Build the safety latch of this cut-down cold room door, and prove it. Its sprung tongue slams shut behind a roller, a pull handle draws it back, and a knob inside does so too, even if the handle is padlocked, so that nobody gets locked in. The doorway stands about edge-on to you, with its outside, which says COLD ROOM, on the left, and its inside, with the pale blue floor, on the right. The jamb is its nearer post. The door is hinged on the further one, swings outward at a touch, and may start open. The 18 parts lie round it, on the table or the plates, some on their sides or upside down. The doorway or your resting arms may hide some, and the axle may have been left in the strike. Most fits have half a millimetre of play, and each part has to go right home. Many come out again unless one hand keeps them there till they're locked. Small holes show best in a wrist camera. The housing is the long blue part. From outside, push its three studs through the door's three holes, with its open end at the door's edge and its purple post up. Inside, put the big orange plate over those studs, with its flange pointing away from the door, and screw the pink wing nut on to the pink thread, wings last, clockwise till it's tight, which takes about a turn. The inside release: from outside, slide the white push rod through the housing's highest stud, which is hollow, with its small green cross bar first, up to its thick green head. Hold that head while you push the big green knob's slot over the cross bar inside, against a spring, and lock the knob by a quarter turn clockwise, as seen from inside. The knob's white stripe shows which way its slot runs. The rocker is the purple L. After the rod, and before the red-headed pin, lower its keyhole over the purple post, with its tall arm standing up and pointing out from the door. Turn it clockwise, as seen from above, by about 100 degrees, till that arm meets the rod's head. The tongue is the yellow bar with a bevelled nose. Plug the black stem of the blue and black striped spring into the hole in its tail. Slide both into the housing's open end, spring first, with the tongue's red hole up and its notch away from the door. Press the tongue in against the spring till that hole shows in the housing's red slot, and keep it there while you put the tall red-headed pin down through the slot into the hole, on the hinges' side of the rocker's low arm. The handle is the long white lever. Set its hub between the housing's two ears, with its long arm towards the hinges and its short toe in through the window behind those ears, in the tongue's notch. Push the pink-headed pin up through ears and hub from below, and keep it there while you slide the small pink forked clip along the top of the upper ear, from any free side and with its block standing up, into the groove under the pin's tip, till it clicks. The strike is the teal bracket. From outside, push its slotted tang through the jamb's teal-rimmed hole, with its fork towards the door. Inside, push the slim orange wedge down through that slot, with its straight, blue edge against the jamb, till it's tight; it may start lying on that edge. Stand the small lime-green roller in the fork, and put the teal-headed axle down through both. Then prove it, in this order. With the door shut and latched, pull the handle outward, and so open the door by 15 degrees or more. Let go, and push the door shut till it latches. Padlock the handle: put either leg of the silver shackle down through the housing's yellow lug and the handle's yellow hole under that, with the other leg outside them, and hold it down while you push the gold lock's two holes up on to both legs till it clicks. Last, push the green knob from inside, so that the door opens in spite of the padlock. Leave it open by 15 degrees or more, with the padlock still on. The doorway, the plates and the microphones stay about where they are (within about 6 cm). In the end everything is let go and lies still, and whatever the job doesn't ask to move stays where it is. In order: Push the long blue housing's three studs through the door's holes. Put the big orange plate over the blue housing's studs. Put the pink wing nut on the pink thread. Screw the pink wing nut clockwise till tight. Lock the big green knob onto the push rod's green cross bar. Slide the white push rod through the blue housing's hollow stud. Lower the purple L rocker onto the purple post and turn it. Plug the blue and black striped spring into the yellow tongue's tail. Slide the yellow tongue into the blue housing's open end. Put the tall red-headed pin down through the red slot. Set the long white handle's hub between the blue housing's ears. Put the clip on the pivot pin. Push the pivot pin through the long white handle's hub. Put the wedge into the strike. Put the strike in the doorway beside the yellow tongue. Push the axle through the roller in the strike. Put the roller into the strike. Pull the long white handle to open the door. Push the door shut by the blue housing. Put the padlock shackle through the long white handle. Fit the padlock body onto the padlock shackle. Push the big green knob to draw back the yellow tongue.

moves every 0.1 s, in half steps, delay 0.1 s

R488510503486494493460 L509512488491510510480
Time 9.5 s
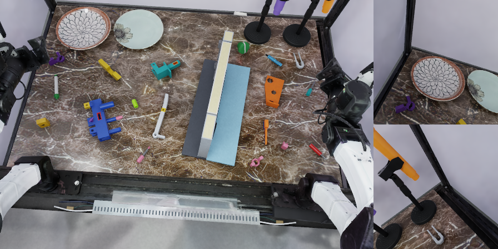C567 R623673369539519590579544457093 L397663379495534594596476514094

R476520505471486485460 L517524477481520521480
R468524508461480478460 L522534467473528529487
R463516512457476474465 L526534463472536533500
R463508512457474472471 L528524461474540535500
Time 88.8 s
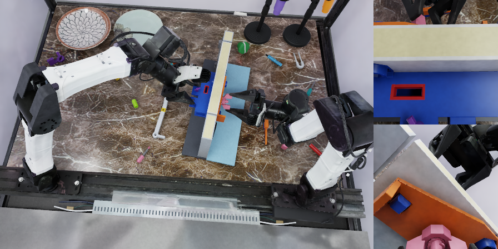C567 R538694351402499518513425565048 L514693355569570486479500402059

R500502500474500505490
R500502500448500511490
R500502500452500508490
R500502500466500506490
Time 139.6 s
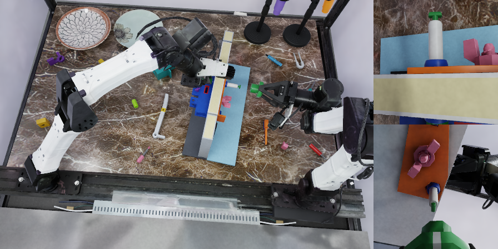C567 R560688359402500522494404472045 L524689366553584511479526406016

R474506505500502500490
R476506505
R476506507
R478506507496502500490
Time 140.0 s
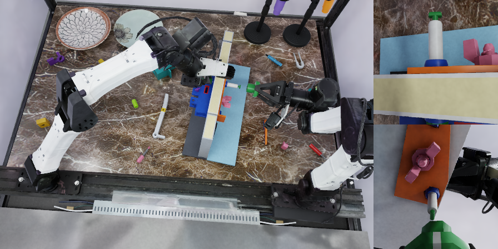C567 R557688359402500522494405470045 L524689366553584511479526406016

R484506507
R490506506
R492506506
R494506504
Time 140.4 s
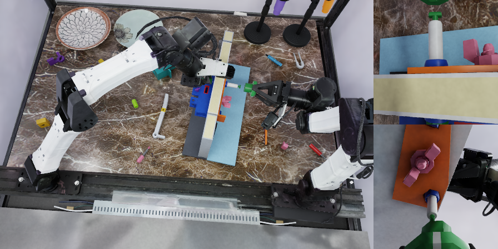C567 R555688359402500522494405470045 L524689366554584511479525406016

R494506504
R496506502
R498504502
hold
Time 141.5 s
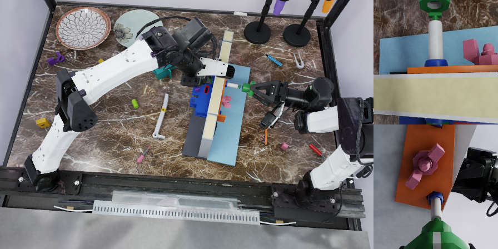C567 R554689360403500522493404472045 L524689366554584510479525406016

R494498500
R496498500
hold
hold
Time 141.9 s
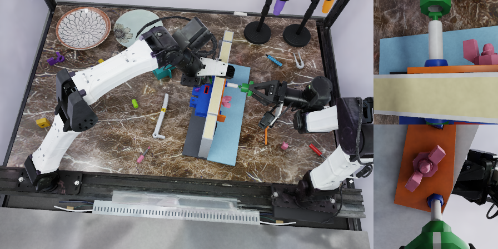C567 R553689360402500522493405471045 L524689366554584510479525406016

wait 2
R496500500
R494500502
R492500502
R492500502
R492498500
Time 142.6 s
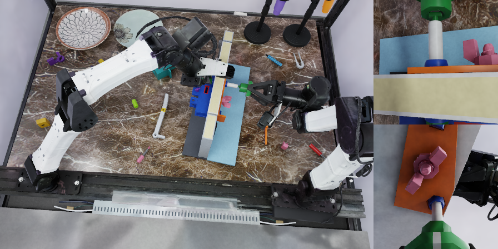C567 R552689360402501521493404471045 L524689366554584510479525406016

R494496500
R496496500
hold
hold
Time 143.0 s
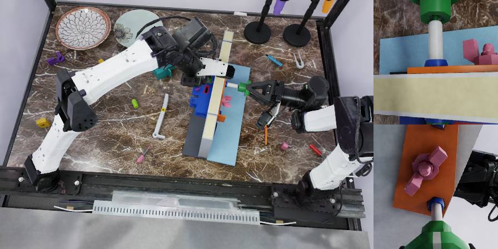C567 R551689360402500522493405471045 L524689366554584510479525406016

hold
R498498500
R494498502
R492498502
R490500504
R490500502
R488498505
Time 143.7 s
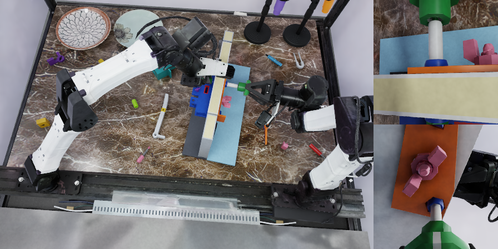C567 R551688361402500522493405471045 L524689366554584510479525406016

R484500505
R482500505
R484500505
R486500503
R490498502
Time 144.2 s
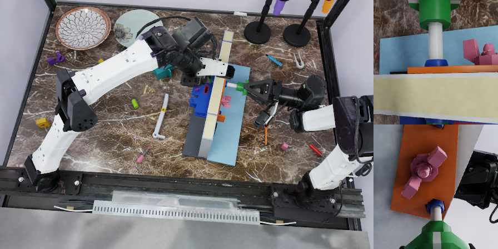C567 R549689361402500522493404472045 L524689366554584511479525406016

R492498502
R494498502
R494500502
R496500502
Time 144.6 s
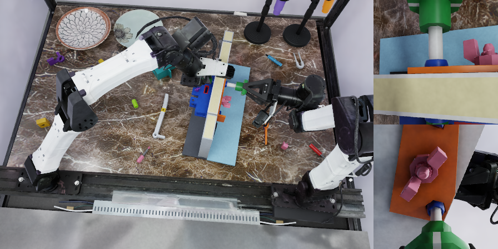C567 R549689361402500522493404472045 L524689366554584511479525406016

R496498502
R496498502
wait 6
R496498502474500507490
R496498502447498513490
R496498502423498518490
R496498502411498520490
R496498500403498523490
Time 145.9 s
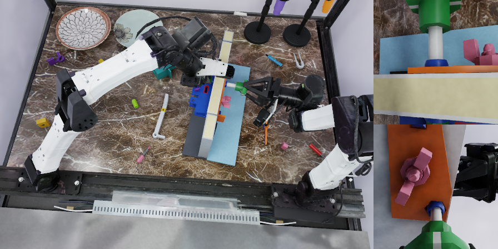C567 R549689361402500521498400493045 L524689366553584511479525406016

R498498502399498523490
R498498502397498523490
R498498500397498523490
R498498500397500523490
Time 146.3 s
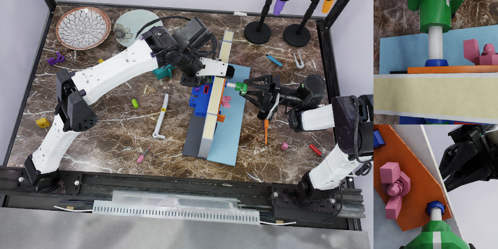C567 R549688361402500521508408538045 L524689366553584511479525406016

R498498500397500525490
R498498502397500525490
R498498502397500525490
R498496502397500523490
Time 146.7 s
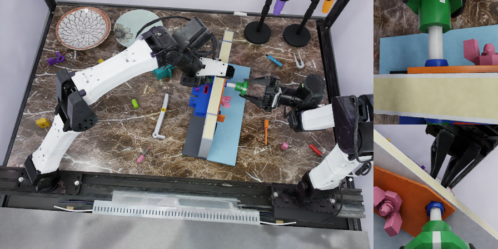C567 R549688361402499521517437576045 L524689366553584511479525406016

R498496502397500523490
R498496502425500518490
R498496502451500512490
R498496502474500507490
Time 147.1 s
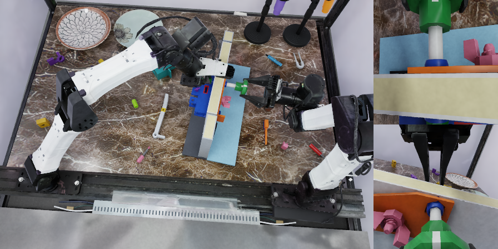C567 R548688361402499521521476595045 L524689366553584511479525406016

R498496502488500503490
R498496502
R498496502
R498496502
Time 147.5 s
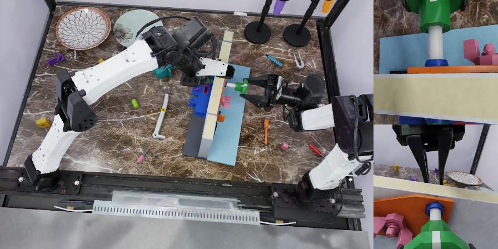C567 R548688361402499521521483596045 L524689366553584511479525406016

R498498502
R498498502
R498498502
R498496502
R498498502
R498496502
R498498502510502500490
R498496502522502497490
R504496502522502497490
R508496500520500497490
R512496499514500497490
R516496499512502497490
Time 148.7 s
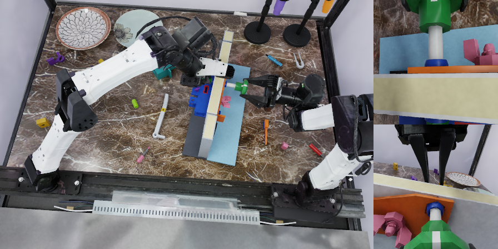C567 R548688361402499521521479595045 L524689366553584511479525406016

R514496499510502498490
R514498497508502500490
R514498497506500500490
R514498497506500500490
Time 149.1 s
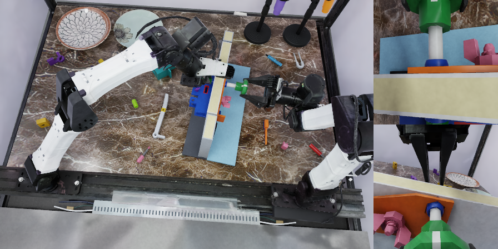C567 R549688361402499521521477595045 L524689366553584511479526406016

R514498497506500500490
R512496497506500500490
R510498498506500500490
R506498498506500500490
R506498498
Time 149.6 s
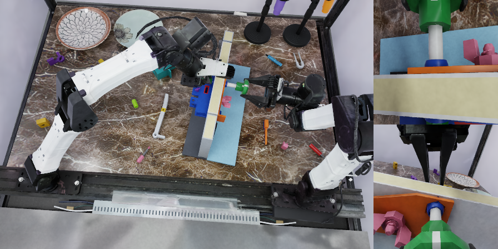C567 R549688361402499521520476595045 L524689366554584511479526406016

R506498498
R506498498
R506498498
R506498498
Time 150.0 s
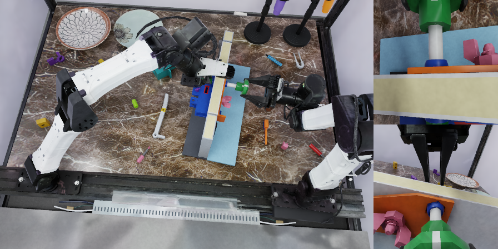C567 R549688361402499521520475595045 L524689366554584511479526406016

R506498498
R504498498
R504498498
R504498500
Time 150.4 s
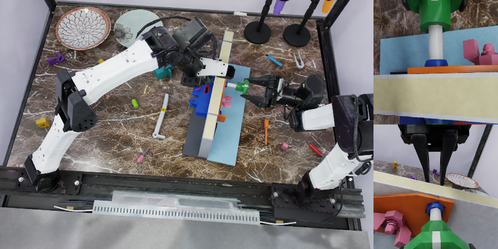C567 R549688361402499521520475595045 L525689366554584511479526406016

R504498500
R504498500
R504498500
R504498500502500500523 L498500500500500500514
R504498500502502500523 L498500500500500500511
R502500498500500500519 L498502500500500500510
R490506493492496498500 L486510495496498508500
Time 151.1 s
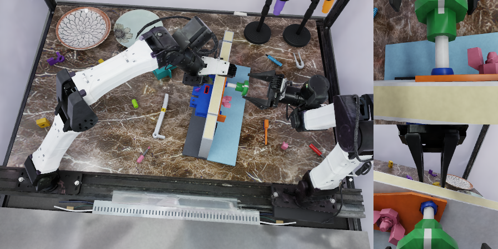C567 R551687362403498523523471593067 L527688366557581511479527406027

R488508491490496498500 L484512497498498508500
R488510493490496498500 L484510497498498508500
R490506494492498500500 L484510497498498508500
R494506496494500500500 L486504499498498506500
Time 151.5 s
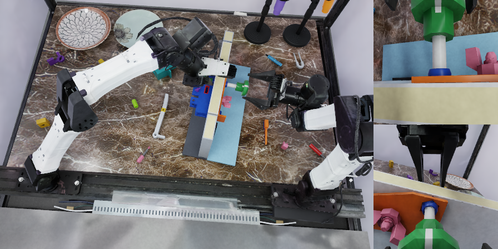C567 R551687362402498522522471593067 L526689366557582510479527406027

R520504491496498500500 L468482496498500508500
R543504486 L450460494498502508500
R563502485 L448434501502498502500
R576496488500502500500 L456406504508496494500
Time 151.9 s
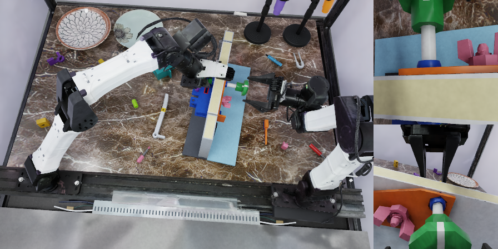C567 R553689360402499521520474594067 L524690365553584509478524405027

R552490489 L434410511508484492511
R526490491 L419424522508474492511
R507492490 L405450533506466494507
R502494494 L408458543506458492500
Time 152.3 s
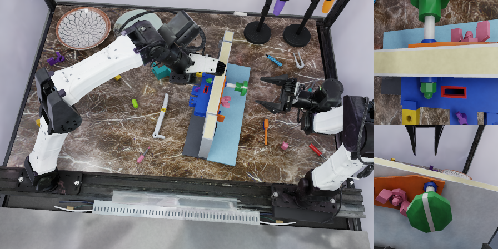C567 R561689359403499523523474594067 L514680363553584512482525405038

R504494496 L414466546507456490500
R504494498 L424472540506458490500
R504494500 L424472540507456490500
R502496500 L420470542507454488500
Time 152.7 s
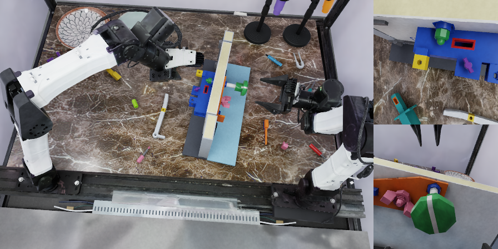C567 R561688359402499521521474594067 L500677366551583522499526403038

L428476540507458490500
L422482544507456488500
L420488546509454488500
L426496542507458488500
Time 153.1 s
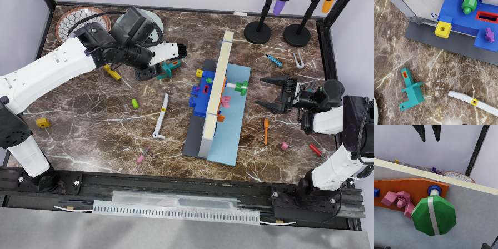C567 R561688358402499521521474594067 L489676368548581532518527405038

L424498542509456488500
L426502544511454485500
L430506541509458488500
L426510544511456485500
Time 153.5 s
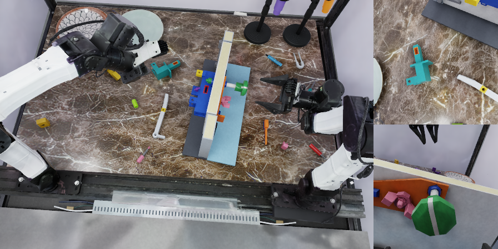C567 R561688358402499521521473594067 L476678370544580542535527411038

L424512546511454485500
L430514541511458485500
L428512542511456485500
L426512544513454483500
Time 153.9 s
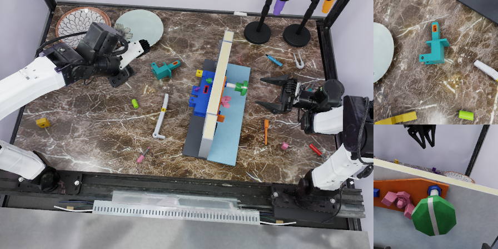C567 R561688358402499521521473594067 L465683372538578550552527419038

L434512541513458485500
L428514542513456485500
L426512544515454485500
L432510539513460487500
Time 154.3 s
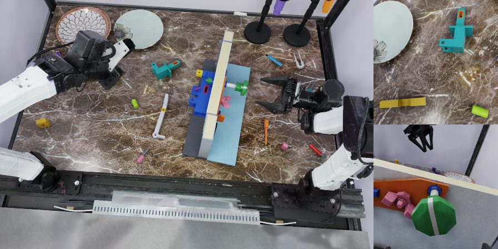C567 R561688358402499521521473594067 L455688375531575559567526431038

L426512540513456487500
L424512540515454485500
L432512535515460487500
L426514536515456487500
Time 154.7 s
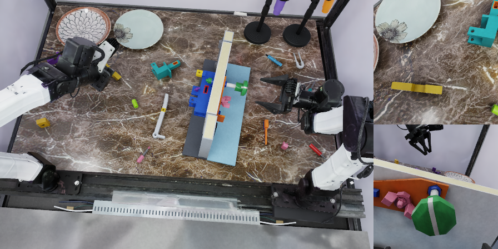C567 R561688358402499521521473594067 L444693377523572566580525445038

L424510540517454485500
L434508537517460487500
L426512536517456487500
L424510536519454485500
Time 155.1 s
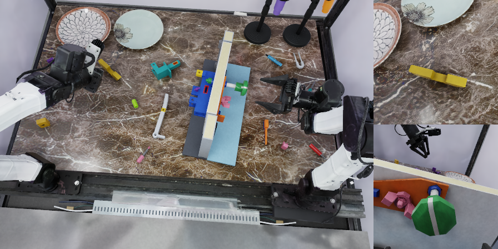C567 R561688358402499521521474594067 L434698379514569571589523461038

L432506533517460487500
L424508534517456487500
L422508536519454487500
L429508532517460489500
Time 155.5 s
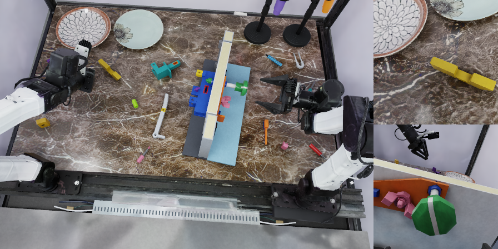C567 R561688358402499521521474594067 L425702382504566575595519478038

L423514530519456489500
L419516532519454487500
L429516530517460489500
L421518530517458489500
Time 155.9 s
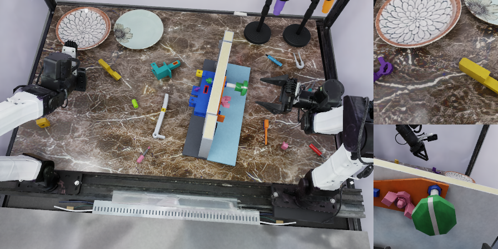C567 R561688358402499521521474594067 L415705384493562579599515496038

L419516530521456489500
L427514526520460491500
L425518524518458493500
L429512526520462493500
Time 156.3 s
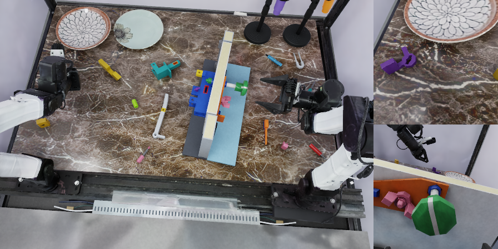C567 R561688358402499521521474594068 L406710386482559579598511514038

L427512524520460493500
L441508517516468495500
L451502516516472495500
L453500516516476495500
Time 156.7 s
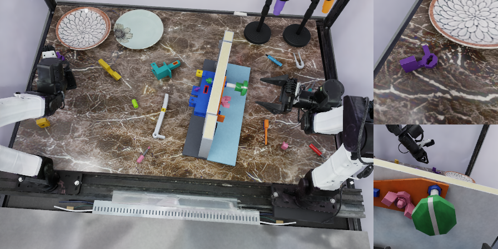C567 R561688358402499521521474594068 L399713388473555579596507528038

L451506512514476497500
L452510508510478498500
L460506508510480498500
L462502510510480500500
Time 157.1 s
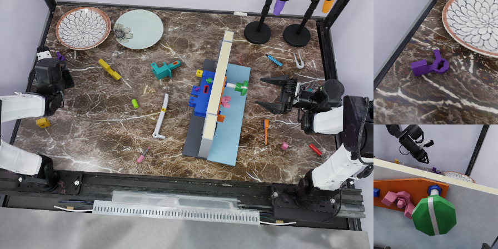C567 R561688358402499521521474594068 L395714389469553579594503534038

L462504508508480500500
L460506506508480500500
L462504506508482500500
L468502504506484500500
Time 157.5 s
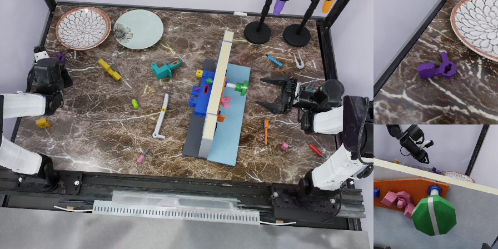C567 R561688358402499521521474594068 L392715390466552578592502539038

L476502503506488502500
L478502501504490502500
L478502501504490502500
L478502501502490502500
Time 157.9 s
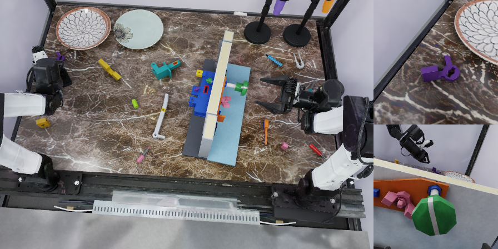C567 R561688358402499521521474594068 L391715391465551579591500541038

L482502499502492502500
L488500501502494502500
L494498500
hold
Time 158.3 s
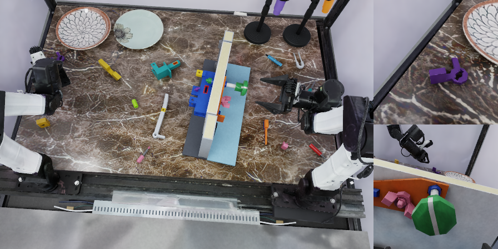C567 R561688358402499521521474594068 L389715391461549578590501544038

hold
hold
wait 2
L501510516510494509500
L498518534523490519500
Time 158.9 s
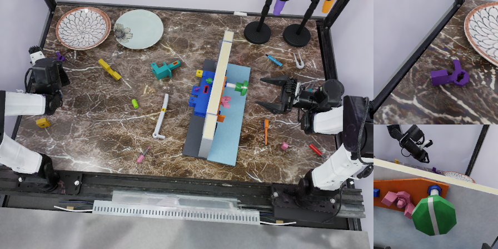C567 R561688358402499521521474594068 L388715391460548578589501545038

L496518546531484520500
L498498550541482520500
L501470554545484518500
L503458556547486514500
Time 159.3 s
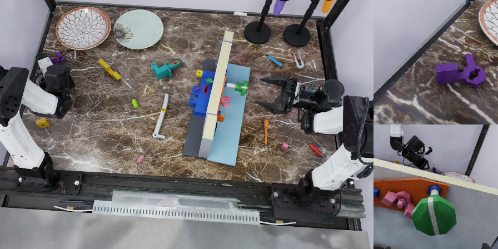C567 R561688358402499521521474594068 L386725394450541576585505553038

L499466554537490510500
L494478546526492509500
L490488545514498505500
L492494544508502504500
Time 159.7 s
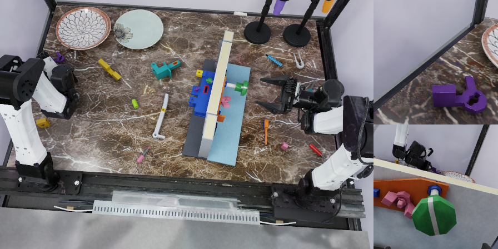C567 R561688358402499521521474594068 L385725400444528578581501558038

L494494538504504504500
L494496534
L497498530500506502500
L497498530500506502500
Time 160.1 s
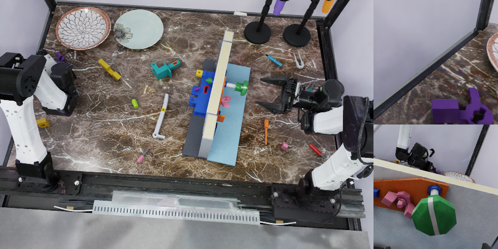C567 R561688358402499521521474594068 L382726403442526577580500560038

L499496528502506502500
L501500528500506502500
L501502528498508502500
L500498532500508502500
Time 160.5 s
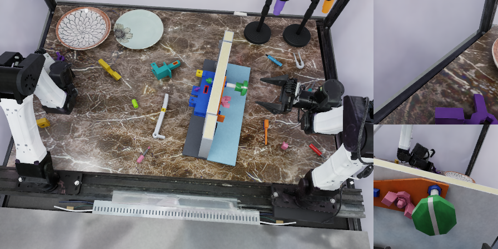C567 R561688358402499521521474594068 L380726405441525576579500561038

L501498528500508502500
L507500524498508502500
L511498519498508502500
L511496519498508502500
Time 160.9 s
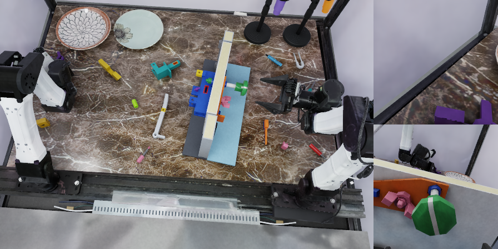C567 R561688358402499521521474594068 L379727406440525576579499562038

L511496519498508502500
L513496517498508502500
L511498515498508502500
L508502508496506502500
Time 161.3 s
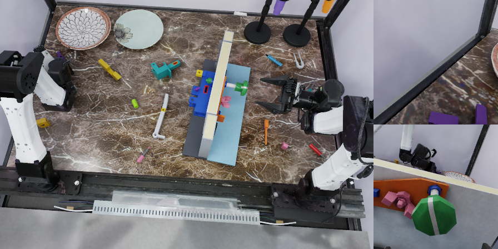C567 R561688358402499521521474594068 L379726408441524577580499561038

L506504504
L504504500
hold
hold
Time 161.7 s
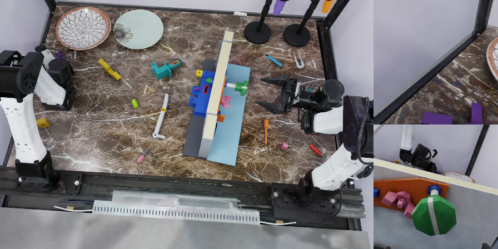C567 R561688358402499521521474594068 L380726409443525578581501559038

hold
hold
L500498500502500500474
L500498500502500500474
L502498500502500500484
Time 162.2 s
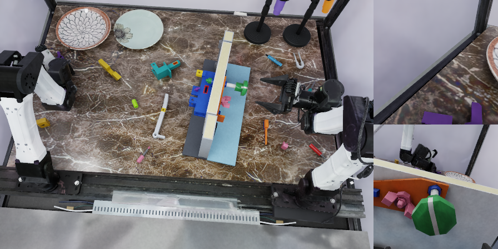C567 R561688358402499521521474594068 L380726409443525578581501559020

hold
hold
hold
hold
hold
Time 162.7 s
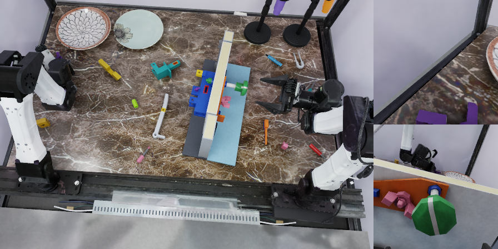C567 R561688358402499521521474594068 L380726409443525578581501559012

hold
hold
hold
hold
